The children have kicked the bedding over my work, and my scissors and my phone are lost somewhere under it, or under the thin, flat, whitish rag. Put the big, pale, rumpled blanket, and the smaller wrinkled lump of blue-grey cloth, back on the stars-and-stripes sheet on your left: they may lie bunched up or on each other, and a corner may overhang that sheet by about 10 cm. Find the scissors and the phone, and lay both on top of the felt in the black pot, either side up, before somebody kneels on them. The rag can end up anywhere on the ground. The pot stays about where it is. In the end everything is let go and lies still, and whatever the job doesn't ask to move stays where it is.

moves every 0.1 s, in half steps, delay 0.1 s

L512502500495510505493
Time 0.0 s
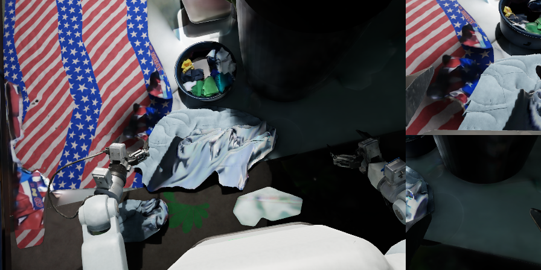C575 R578738303466561571590499544102e627641178 L410732305507556583600499493101e429676157

L527506499492518511493
L548506504488532518482
L567512501481544523485
L575510505480550527477
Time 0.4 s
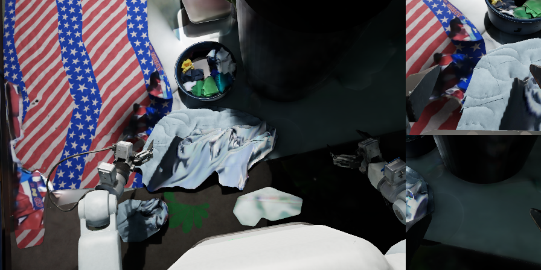C575 R578738303466561571590499544102e627641178 L416735304514564576597507476088e420673160

L581510504481554525484
L583512502481558523480
L579512504483558523487
L579516504483558521485
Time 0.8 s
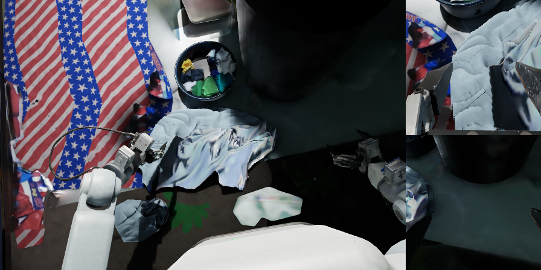C575 R578738303466561571590499544102e627641178 L432737304528577557578517439064e402667173

L579516502484560517491
L575516505487560514493
L572516506489562512500
L578524506490560508500
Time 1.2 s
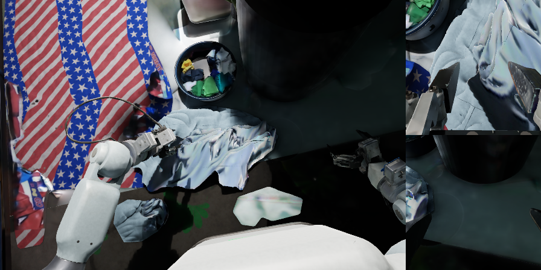C575 R578738303466561571590499544102e627641178 L448741304539586533542516411051e393665193

L586528507489558506500
L582540506491538504500
L572546508498520502500
L551542498498510502500
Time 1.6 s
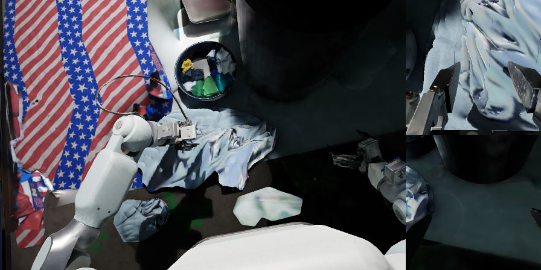C575 R578738303466561571590499544102e627641178 L464747305544589514509511401051e396669212

L533530498
L513512505
L504506501
hold
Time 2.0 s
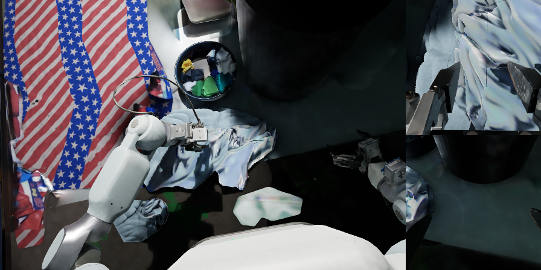C575 R578738303466561571590499544102e627641178 L470752304544589512506510401051e400673215

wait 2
L503526507498492498500
L508552512497486495500
L513576509495482493500
L513582509495482493500
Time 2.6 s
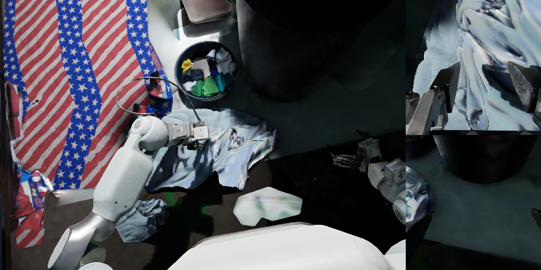C575 R578738303466561571590499544102e627641178 L471758307545588515513510401051e403675215

L506566501496490497500
L501546496
L499526494498500500460
L500518490496500501460
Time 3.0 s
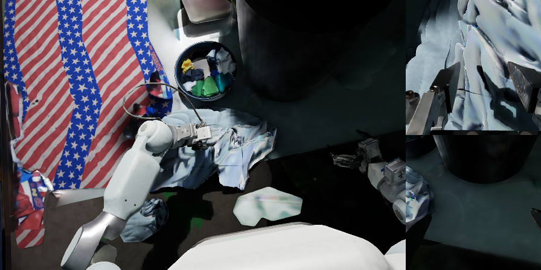C575 R578738303466561571590499544102e627641178 L473768309546587517519509402046e408679215

L500512492498498502460
L496508497500498502475
L496508497500500500475
L496506497500500500475
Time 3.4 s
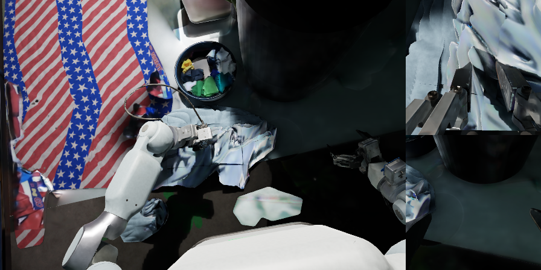C575 R578738303466561571590499544102e627641178 L473769308546587516519508402025e408679215

L496506497
L496506497
L496506497
L496506497
L496506497
L496506497
L496506497
L496506497
L496506497
L496506497
L496506497
L496506497
L496506497
L496478497502502502490
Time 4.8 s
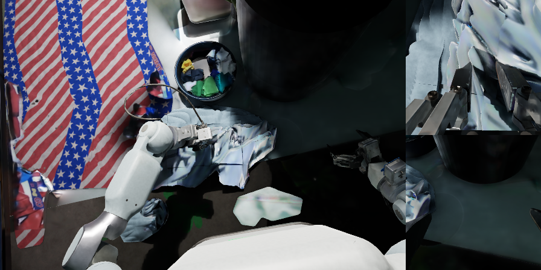C575 R578738303466561571590499544102e627641178 L473769308546587516519508402025e408679214

L496450497506504501490
L498406500512508502490
L504378503516510501490
L509358506520512500490
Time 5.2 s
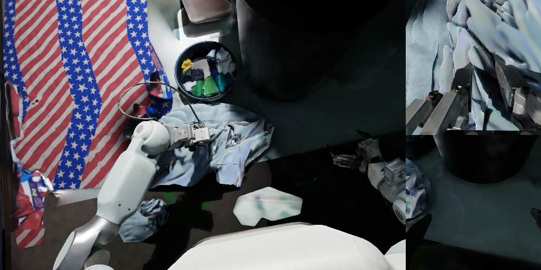C575 R578738303466561571590499544102e627641178 L471755307545587519515514402024e402675212

L509354504520514500490
L510354502520514500490
L507352506520512500490
L495352505518512500490
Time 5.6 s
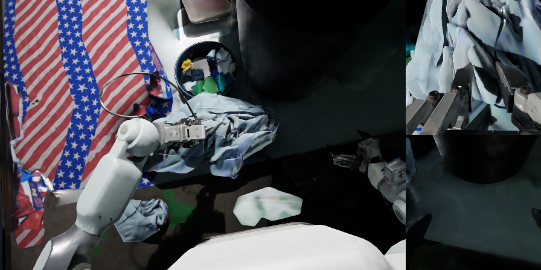C575 R578738303466561571590499544102e627641178 L472731307546585525507524403024e395668209

L483354505518510500490
L452368507516506499490
L428382502513504496490
L396414501509498498490e444418452
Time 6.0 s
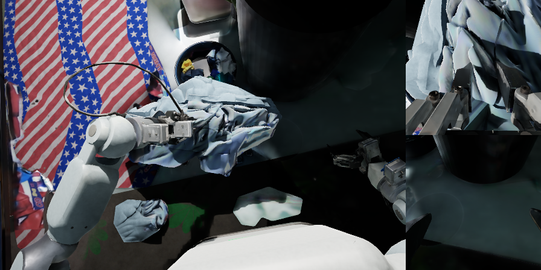C575 R578738303466561571590499544102e627641178 L465705307549582530502534406021e387659206

L378442498503494496483e448410443
L362474497497490495500
L358490498495486495500
L356502495493484494500
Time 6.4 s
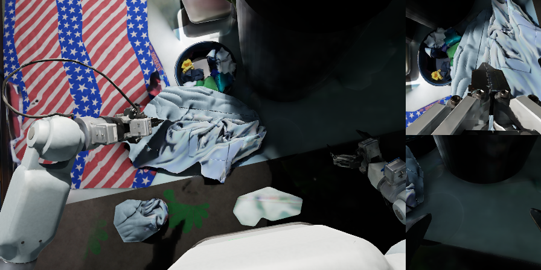C575 R578738303466561571590499544102e627641178 L442693306551579533506535407000e378643196

L356502495493486494500
L355504501491484494500
L356504506491482494500
L356506514491478494500e492478511
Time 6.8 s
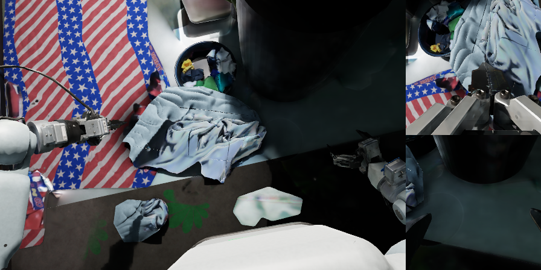C575 R578738303466561571590499544102e627641178 L415693306551579534516530406000e375634191

L357504522489476494500e493488525
L358510528487472495500
L364510538489470494500
L370514549489466494500
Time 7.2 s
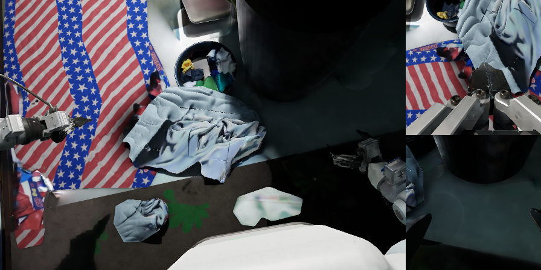C575 R578738303466561571590499544102e627641178 L387695310549580536533521408000e375634197

L370514559487462493500e505516585
L379518565487460493500e507502597
L377524565484458497500
L392548562490460500500
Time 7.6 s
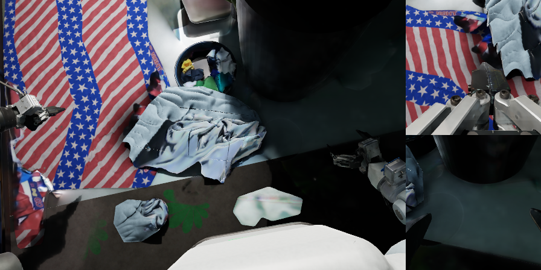C575 R578738303466561571590499544102e627641178 L359700322540583539559510420000e377639215

L403566558495462503500
L425600538500466508500
L447616528508472512500
L474636505509480516500e512546470
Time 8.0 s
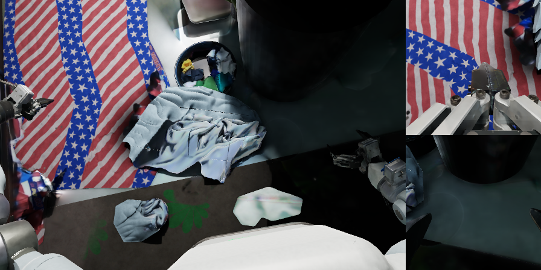C575 R578738303466561571590499544102e627641178 L344714332526584548574515435000e381642226

L492642498513486519500e515552458
L506644491510490520500
L512642492513490519500
L513620495513492515500
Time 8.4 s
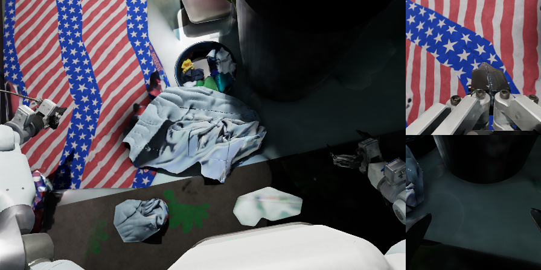C575 R578738303466561571590499544102e627641178 L340741334507581559578532446000e384652221

L510606490510494512500
L502574492506494509500
L502554492503496507500
L499526496501498504540
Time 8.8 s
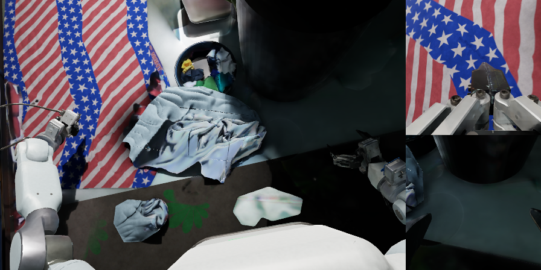C575 R578738303466561571590499544102e627641178 L341759333497577564577543452000e390660219

L501510496500500500540
L501502496500500500540
L500502498500500500523
L502500500500500500510
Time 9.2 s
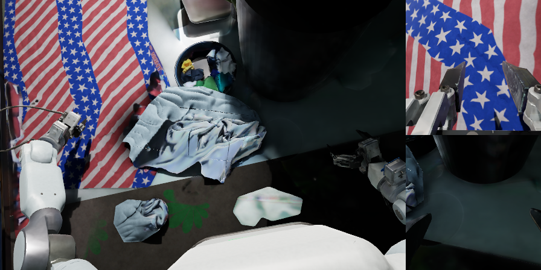C575 R578738303466561571590499544102e627641178 L341761333496576565577543453043e390661220

hold
hold
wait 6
L500478492
L499456485
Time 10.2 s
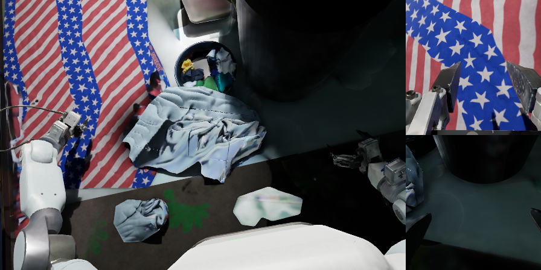C575 R578738303466561571590499544102e627641178 L341761333496576564577543453049e390661218

L502418478
L515396475
L550392475498512500500
L584404478495520497500
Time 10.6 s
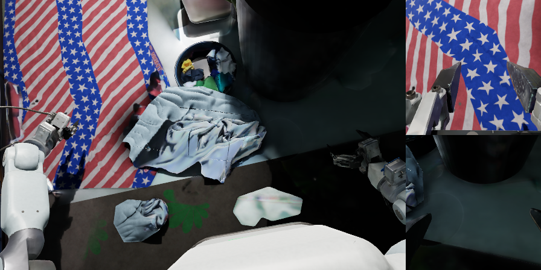C575 R578738303466561571590499544102e627641178 L342742326497577563577543452049e383652204

L620444490493528496505
L636474495491532496505
L647498497489532496507
L639500499489530496500
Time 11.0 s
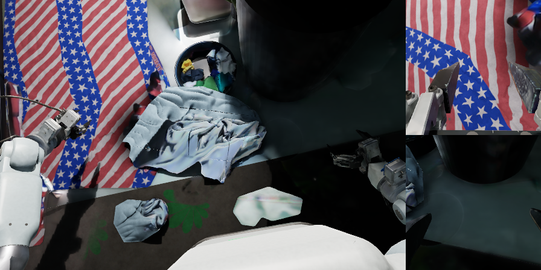C575 R578738303466561571590499544102e627641178 L364734324510581558569537437053e379646198

L640500502491532496505
L640498506491532496500e512526521
L642500504491530494505e515532526
L641496508493530493500
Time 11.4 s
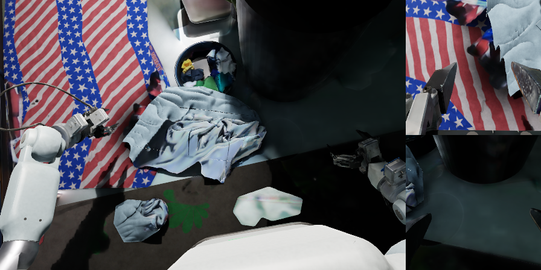C575 R578738303466561571590499544102e627641178 L391735323523585547554529421059e380648201

L638496503491530496505
L638496503491530496500
L640496506491530494505
L634498505491530496500
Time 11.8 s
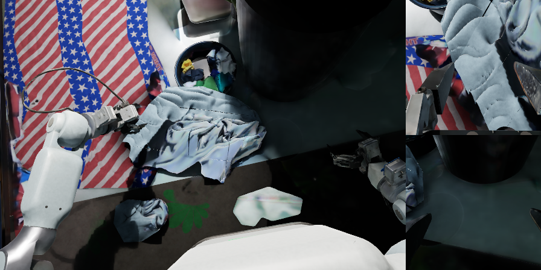C575 R578738303466561571590499544102e627641178 L419735323535587535537521410064e384654209

L615498505493526496505
L599496506495522497500
L567498503496514497500
L550498504498510498500
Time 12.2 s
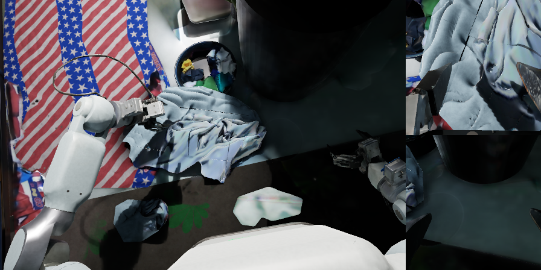C575 R578738303466561571590499544102e627641178 L442735323543587523521515403069e388659219

L522500502
L509500504
hold
hold
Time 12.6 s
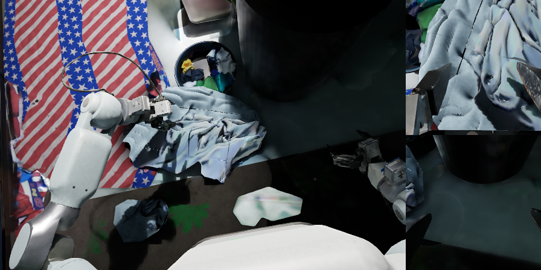C575 R578738303466561571590499544102e627641178 L445735323544587521519514403069e390660221

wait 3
L519514487
L540528475498502502500
L566544458
L575548454
L559540459
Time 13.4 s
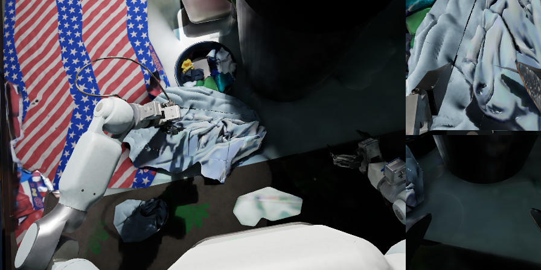C575 R578738303466561571590499544102e627641178 L453741319543588521519514403069e391662220

L545526468
L521510488
L510504492
hold
